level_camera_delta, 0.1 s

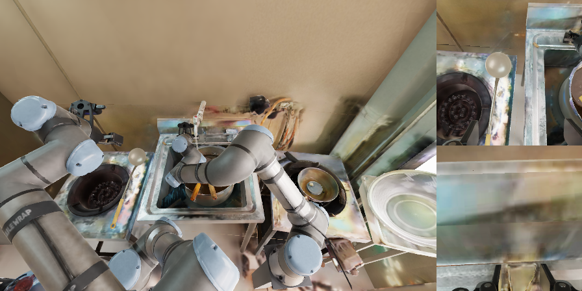R -187 872 837, 3 62 79, 100 0 -3, 44. L -416 524 459, -6 88 47, 100 2 8, 88. Camera 951, 0 76 65, 100 1 0

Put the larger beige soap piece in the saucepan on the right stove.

R500503503500499500460
